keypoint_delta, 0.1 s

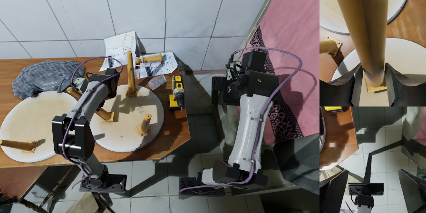R 263 569 363, 1 86 50, 100 1 -3, 87. L -322 716 438, -79 60 15, 19 0 98, 37. Camera 891, 1 86 51, 100 -1 0

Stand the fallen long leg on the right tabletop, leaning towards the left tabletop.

R500500500 L499518501479477467493477539
